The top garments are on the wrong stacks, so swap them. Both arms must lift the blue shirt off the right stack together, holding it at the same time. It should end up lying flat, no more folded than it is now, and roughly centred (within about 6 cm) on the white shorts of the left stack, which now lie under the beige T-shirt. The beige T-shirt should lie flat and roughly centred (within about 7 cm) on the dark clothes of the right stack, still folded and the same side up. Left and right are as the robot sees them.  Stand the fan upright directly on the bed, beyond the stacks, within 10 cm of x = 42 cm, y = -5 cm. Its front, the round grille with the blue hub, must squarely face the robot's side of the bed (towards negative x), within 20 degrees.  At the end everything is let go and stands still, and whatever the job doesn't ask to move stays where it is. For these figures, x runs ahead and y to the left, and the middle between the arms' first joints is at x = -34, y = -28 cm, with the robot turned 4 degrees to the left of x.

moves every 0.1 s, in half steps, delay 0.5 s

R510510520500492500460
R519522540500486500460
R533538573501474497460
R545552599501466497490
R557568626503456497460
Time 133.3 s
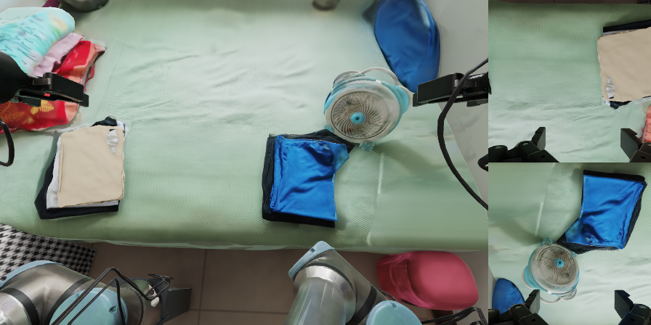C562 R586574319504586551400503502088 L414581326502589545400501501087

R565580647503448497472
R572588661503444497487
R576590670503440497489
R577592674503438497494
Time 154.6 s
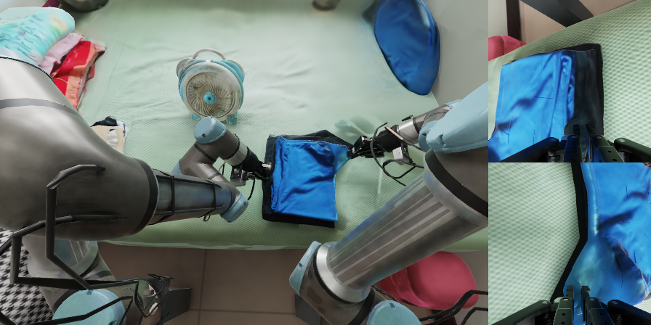C562 R596677351444582508419443512012 L520680327555583491418556512010

R329436523 L327438517
R307464525 L302468518
R292484526 L290488520
R286496526 L284498520
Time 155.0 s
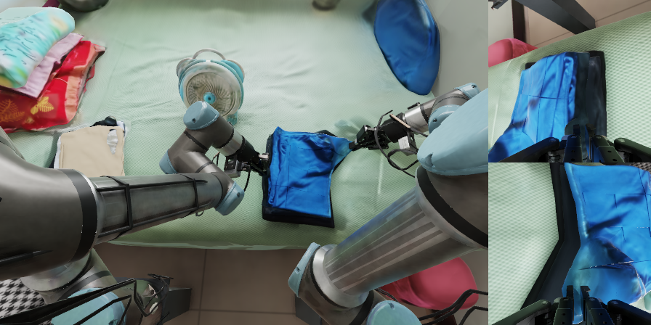C562 R591662352444582508419443512012 L516665328555583491418556512009

R282502527 L281504519
R279504526 L279506520
R279504526 L279506520
R277506527 L279506520
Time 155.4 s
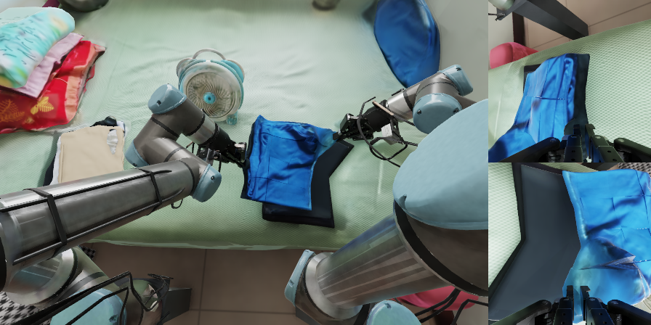C562 R575654354444582508418443512012 L500656330555583491418556512009

R281516525 L284512520
R285524524 L288520521
R306550523 L308548518
R327574521 L329572516
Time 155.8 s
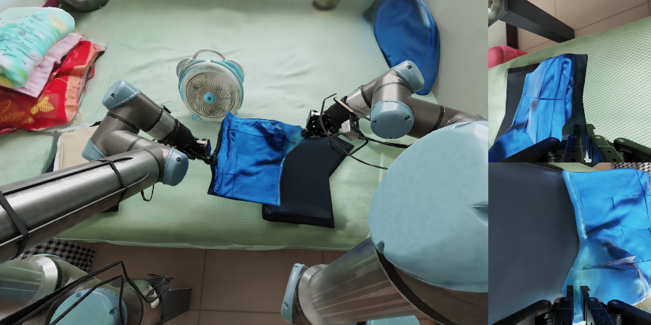C562 R546653357444583508418444512012 L471657333555583491418556512009

R361600517 L364600512
R390620513 L390618509
R417628512 L417626505
R433634508 L434630505
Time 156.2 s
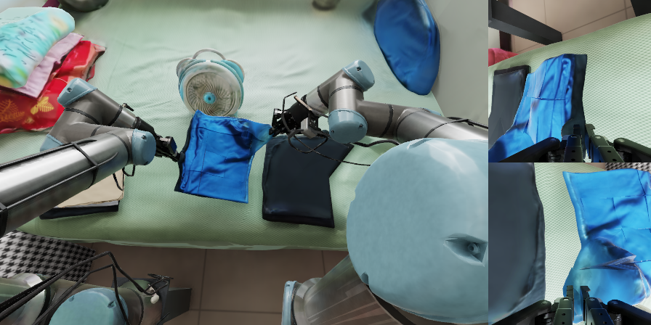C562 R523655360444583508418444512011 L447658336555583491418556512009

R453620505 L452616503
R465604504 L466602500
R479584501 L480582499
R487568500 L489568498
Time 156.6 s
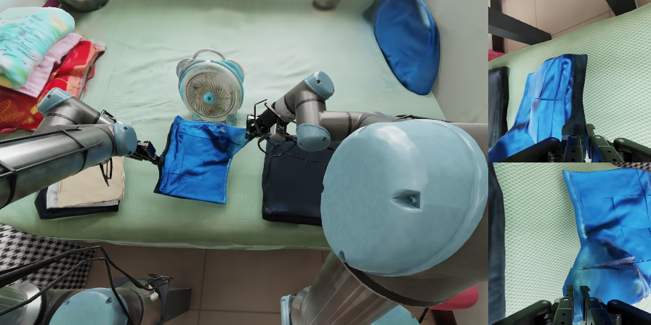C562 R502666362444582508418443512011 L427669338556583491418556512009

R494548500 L495546498
R496530501 L497530497
R498516501 L499516498
R498508501 L501508497
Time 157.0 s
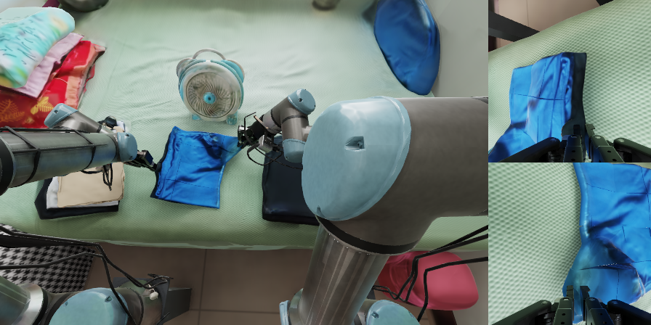C562 R496680363444582508418443512011 L420682339556583491418556512009

R498504501 L501504497
hold
hold
hold
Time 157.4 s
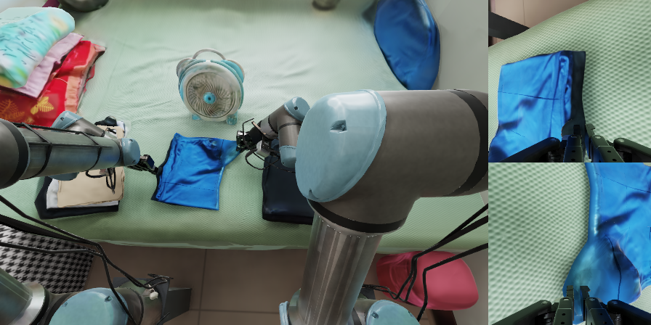C562 R494687363444583508418444512011 L419689339556583491418556512009

R501500502500500500540 L502500499500500500540
R501498502500500500540 L500500500500500500540
R501498502500500500540 L500500500500500500540
R501498502500500500540 L500500500500500500540
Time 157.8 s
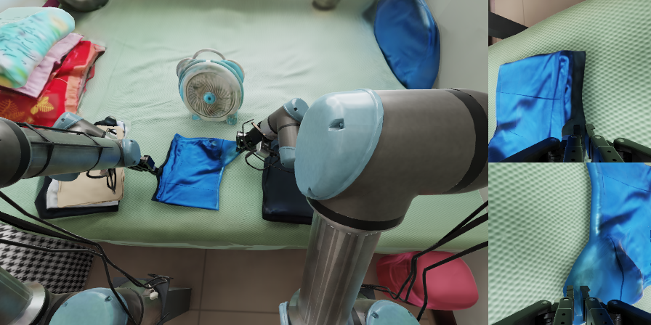C562 R494688363444583508418444512011 L419690339556583491418556512009

R500498500500500500540 L500500500500500500531
R500500500500500500528 L500500500500500500517
R500500500500500500513
R500500500500500500509
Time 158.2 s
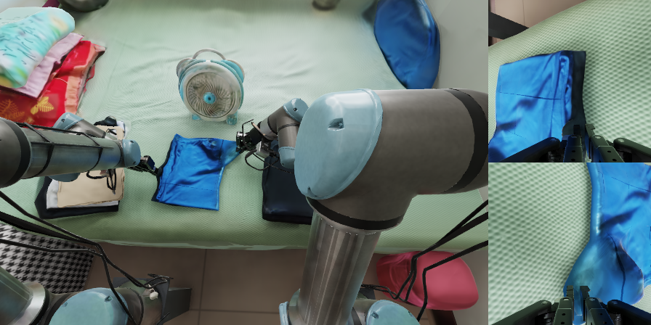C562 R494688363444583508418444512011 L419690339556583491418556512009

R500500500500500500505
hold
hold
hold
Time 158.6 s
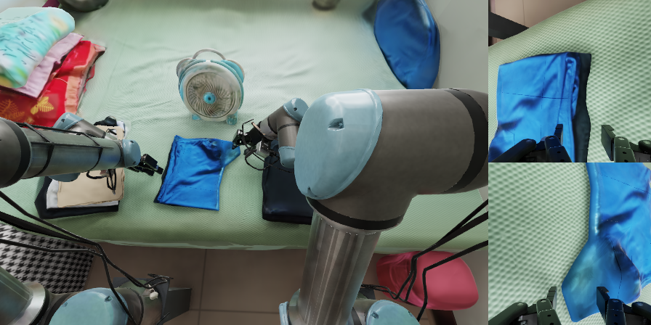C562 R494688363444583508418444512053 L419690339556583491418556512049

hold
hold
hold
hold
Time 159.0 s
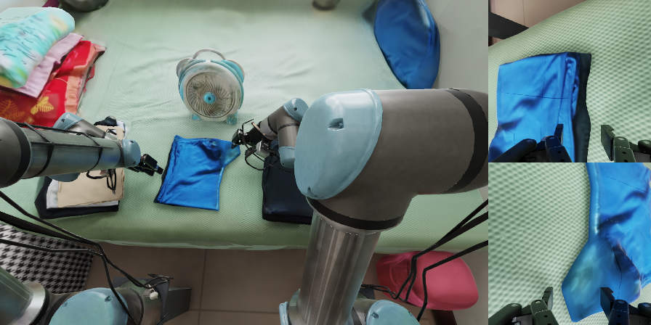C562 R494688363444583508418444512060 L419690339556583491418556512048

hold
R515478499 L486478503
R528458496 L472458504
R524420491 L448426509
R516392486499498498500 L428400514502498499500
R474374482500496496500 L401380520502492495500
R434364477500492496500 L379366524502488493500
R388374475502490493500 L358358525503482490500
R354388473501486491500 L344354528502478489500
R324420469500484489500 L329362527502476489500
R307448467500482489500 L315374526501474487500
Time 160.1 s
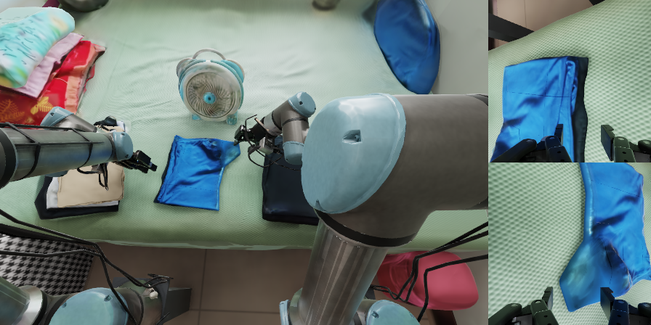C562 R497680362444583508418444512060 L414683339556582491418557512048

R293472464500482487500 L301398522501474487500
R286490462500482487500 L292422519501474487500
R281500462500482487500 L283452514501474487500
R279506462500482487500 L278474512501474487500
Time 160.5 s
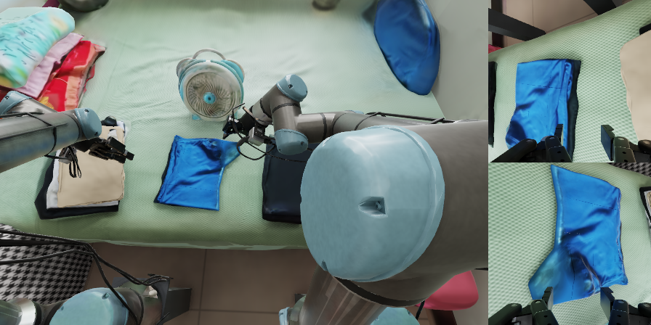C562 R486666360446584506416446509060 L398668342559580495420559507048

R279508462500480487500 L276490510501474487500
R279510462500480487500 L275498509501474487500
R279510462500480487500 L277508508501476487500
R279510462499480485500 L279516507500476487500
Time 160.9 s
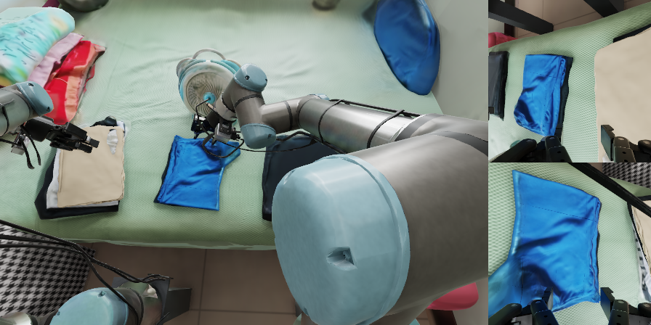C562 R465661357450586503414450503060 L378656345563577501423563499048

R282514463500482487500 L302542507500480489500
R284518463500482487500 L326568507499484492500
R302536471500484489500 L365584505500490496500
R317552478501488491500 L397592504501494497500
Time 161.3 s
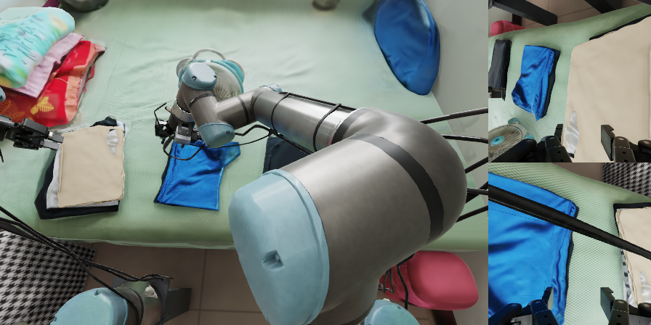C562 R435661352455589498411455495060 L348653347567573510427568490048

R350564487500492494500 L433572503
R378572492500496496500 L458550501
R418556496 L477528500
R450540497 L487514500
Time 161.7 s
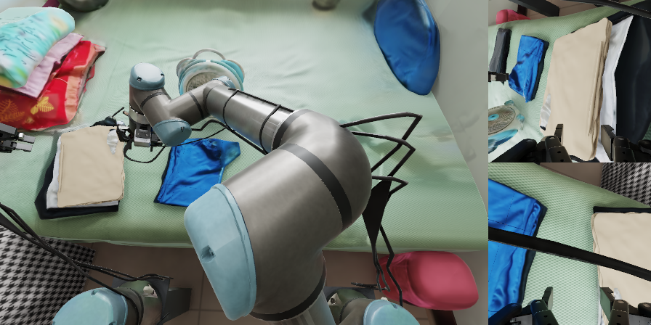C562 R409662348460592495409460488060 L324657348569570516432571484048

R473524497 L494506500
R487514499 L496502501
R493510498
R497506499
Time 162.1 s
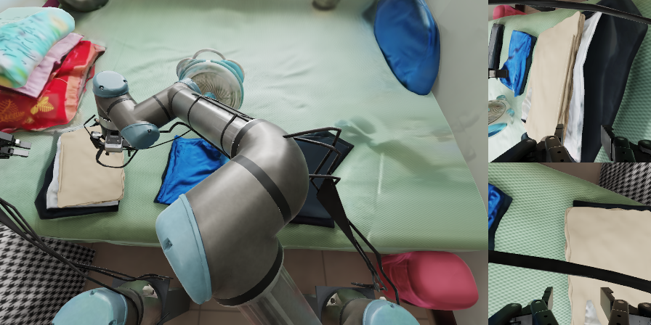C562 R389669347463593494409462484060 L315666349570570517433572483048

R499506498
hold
hold
hold
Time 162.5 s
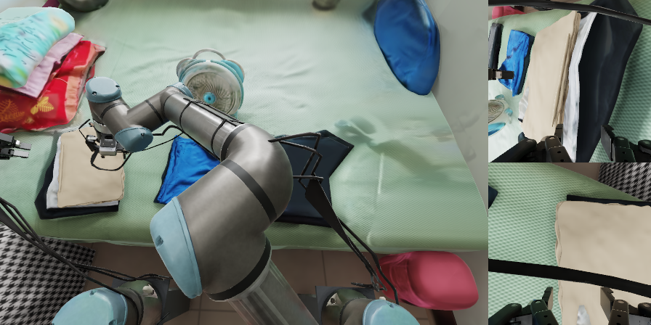C562 R385672347463593494409463484060 L314667349570570517433572483048

hold
R497516499
R494532500
R491548499
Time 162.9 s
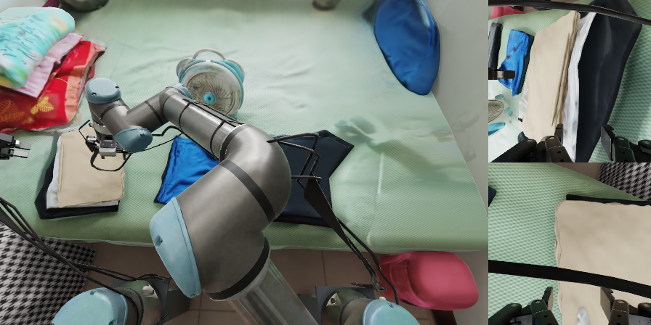C562 R384673346464593494409463484060 L313667349570570517432572483048

R489560500
R482558498
R475552496
R464534494
R457518493
R450504493
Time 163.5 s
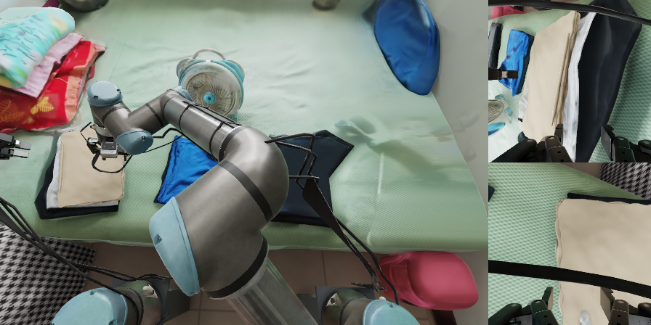C562 R384675346464593493409463484060 L313667349570570517432572483048

R448498492
R448494492
R445492490
R445492490
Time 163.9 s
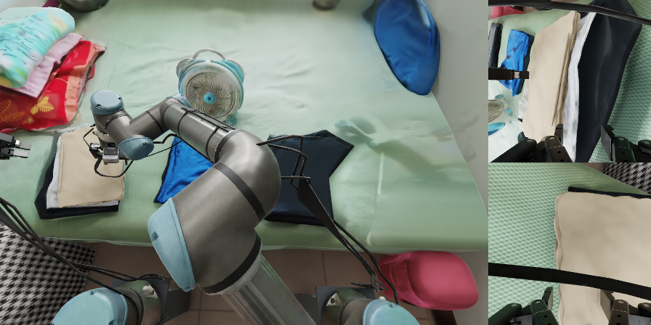C562 R382682346464593493408463484060 L313667349570570517432572483048

R445492490
R459494492
R472496493
R483496495
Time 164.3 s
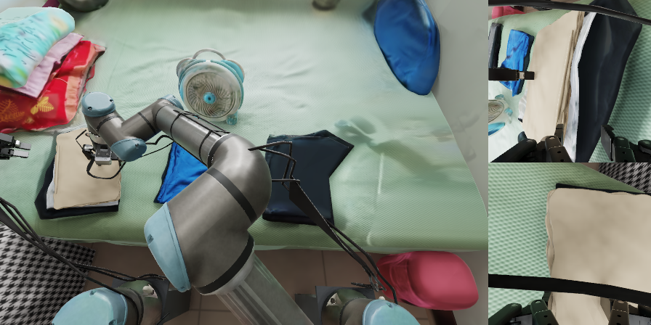C562 R375683345464593493409463484060 L313667349570570517432572483048

R490498497
R496498500
hold
hold
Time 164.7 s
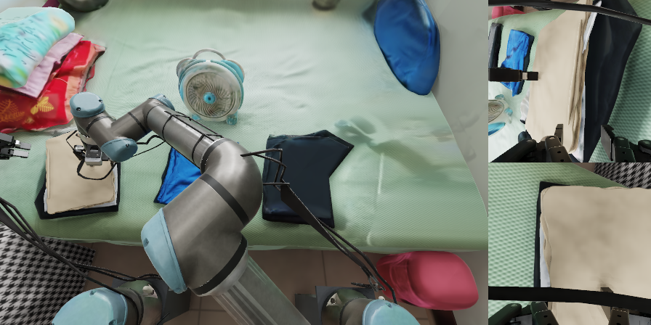C562 R369682344464593494409463484060 L313667349570570517432572483048

hold
hold
R506482500 L511518496500496500500
R515466499 L523534492500492500500
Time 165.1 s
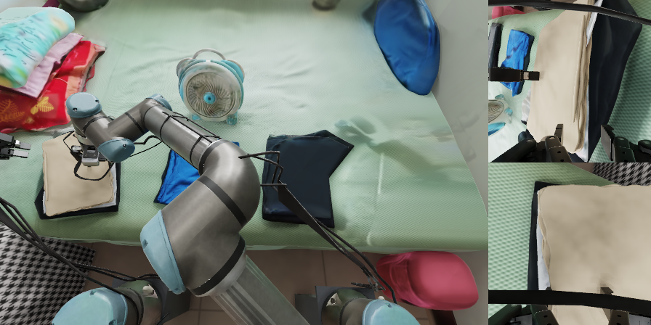C562 R368682343464593494408463484060 L313667349570570517432572483048

R527446498 L531548491500488500500
R540426500 L538554492500486500500
R565418502 L537548497500490500500
R584414503 L534540500500492500500
R605412506 L531528503
R616412508 L530518506
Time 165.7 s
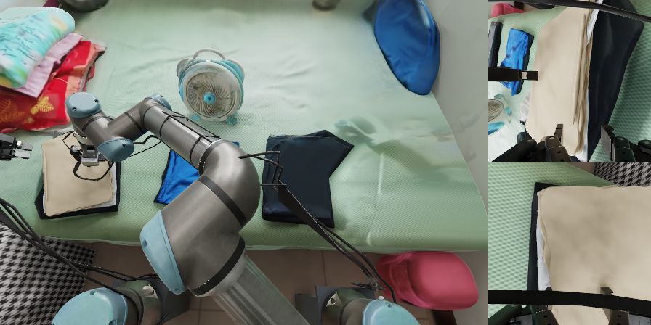C562 R368681343464593493408463484060 L314669348570570518433572482048

R622412508 L529510509
R625412509 L529504509
R615420506 L527502509
R606426505 L527500509
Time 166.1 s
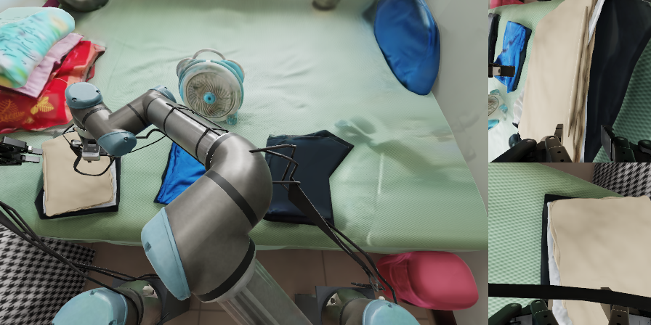C562 R375672343464593493408463484060 L319675348569570521434572479048

R576446504 L520500508
R552464502 L515500505
R529478502 L508500504
R515488501 L504500500
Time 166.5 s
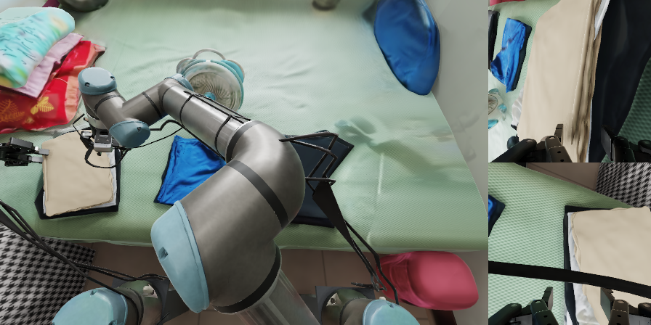C562 R389662344464593493408463484060 L322676349568570522434572479048

R509492501
R504494500
R502496499
hold
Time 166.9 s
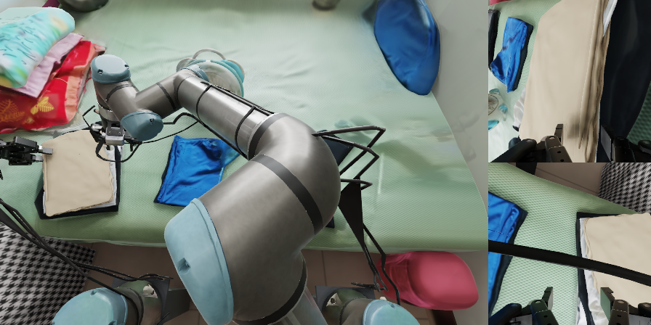C562 R399656345464593493408463484060 L325676349568570522434572478048

hold
hold
hold
L500500500500500500460
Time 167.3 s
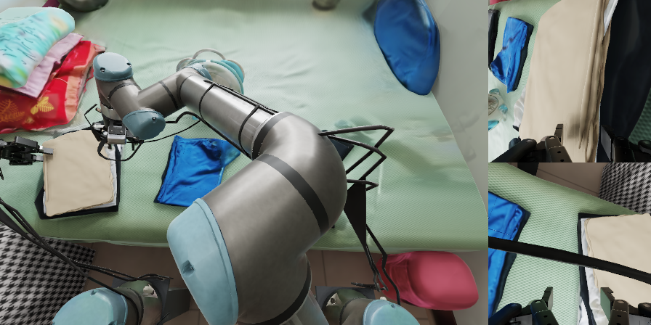C562 R400654345464593493408463484060 L325676350568570522434572479048

L500500500500500500460
L500500500500500500460
hold
L500500500500500500462
L500500500500502500466
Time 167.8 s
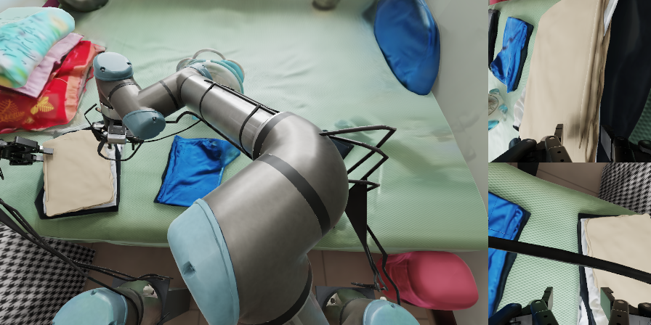C562 R401654345464593493409463484060 L325676350568570522434572479048

L500500500500500500468
L500502500500502500472
L500502500500500500473
L498502501500500500473
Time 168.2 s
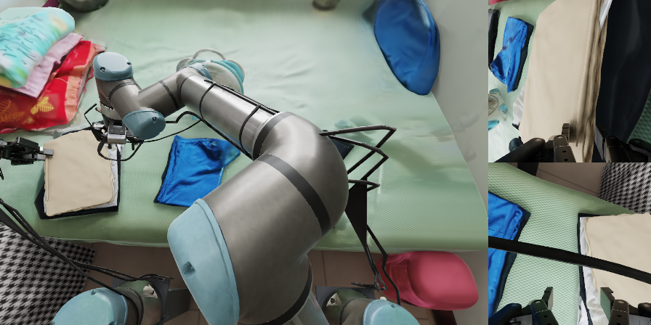C562 R401654345463593494409463484060 L325676350568570522434572479033

hold
hold
hold
hold
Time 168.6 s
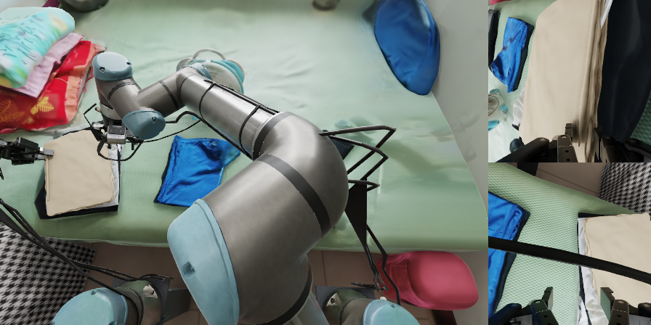C562 R400654345463593494409463484060 L325676350568569522434572479027

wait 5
R524486502500502500480 L505474502
R548474502499502503480 L510448505499500503490
R584452503500504504480 L520408508
R613432505500506506490 L526374514498500507490
R643414505500508506489 L534350517498502507475
R664402505501510508500 L539334518498502507477
R681396506501510508500 L561330520498504507479
R693396503499510509500 L580330521498506507481
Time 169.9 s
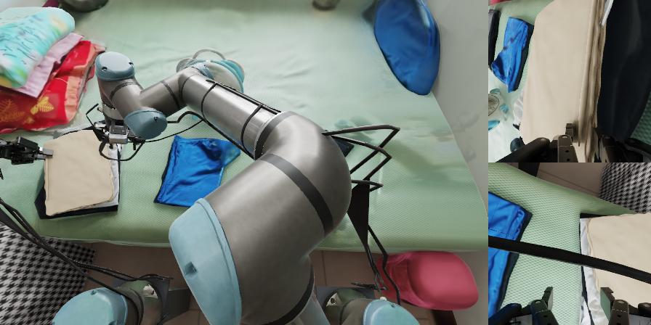C562 R403653345464593493408463484055 L325675350568570522434572478026

R703404502499510509500 L621358521498510507481
R707410500499510509500 L655384522500514506482
R713420498499510509500 L686422519500518504490
R716430495501510508500 L705448518501520504490
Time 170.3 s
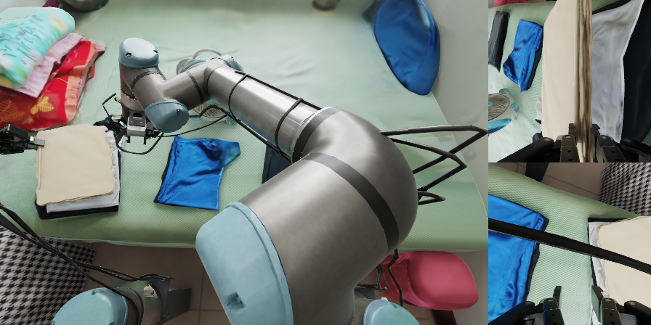C562 R419644346461592495409461487040 L329659351567571521432570478019

R719442492501510508500 L718466518501522502490
R721452491501510508500 L724476517501522502490
R724464488501510508500 L728482516501524502490
R724474488501508508500 L728486516501524502490
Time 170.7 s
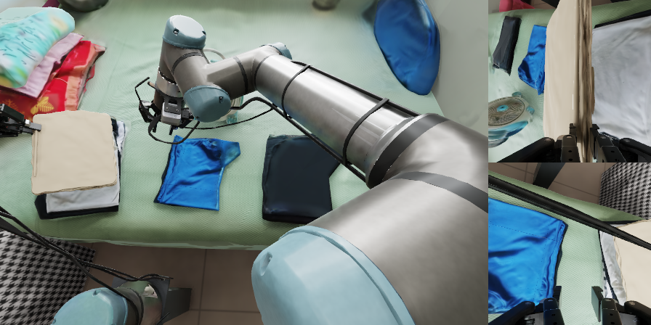C562 R443632347458590496410457491040 L342642354565573518429568480018

R725482485500508506500 L729486513501524502490
R725490485500508506500 L729488513501524502490
R726494483500508506500 L728488512501522502490
R726496483500508506500 L728490512500522500490
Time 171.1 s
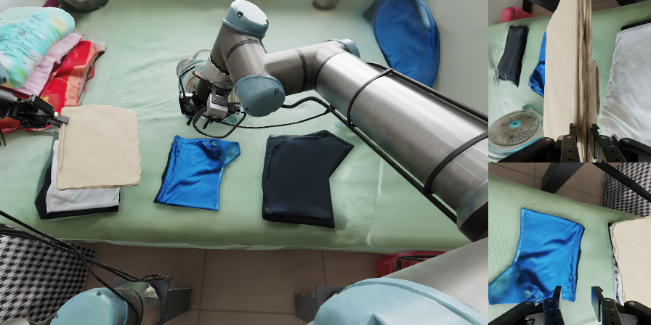C562 R469625347455589498411455495040 L367637357566574512427567486018

R726498483500506506500 L729492509500520500490
R724498483500506506500 L729492507502520499490
R724498483500506506500 L730496505502516499490
R724498483500508506500 L731498502502514499490
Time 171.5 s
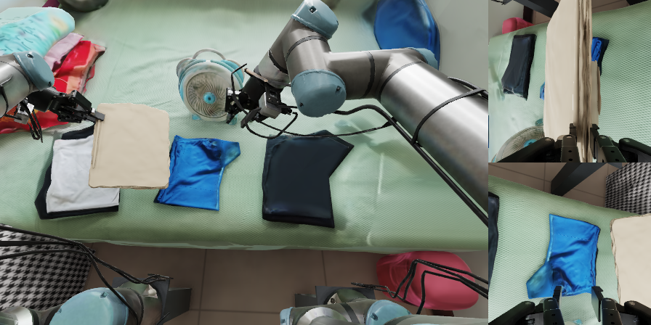C562 R497623345452588500412452498040 L394636359566575506426566493018

R726498483500508506500 L730500500502512499490
R726498483500508506500 L730502498500510500490
R726498483500508506500 L730504494500508500490
R727496484500506506500 L729508492499506498490
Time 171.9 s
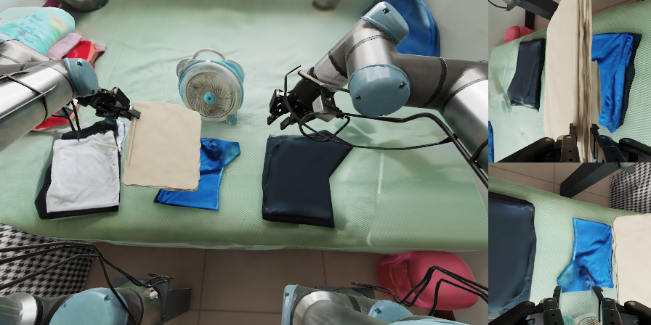C562 R524622344450587501413450501040 L421635361566575500425566499018

R727498484500506506500 L729510490
R727498484500506506500 L728514488
R716498484500506506500 L730516487
R706498486500506506500 L729518486
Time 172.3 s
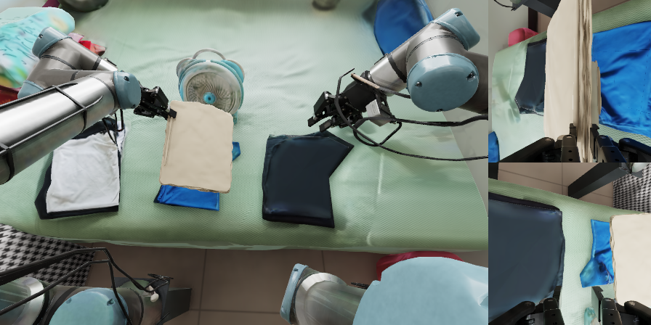C562 R551622342448585502415448504040 L449636361566575497425566503018

R679498487500506504500 L729518486
R653498488501506504500 L729518486
R608500492 L727520486501502497490
R568500494 L725522487500502496490
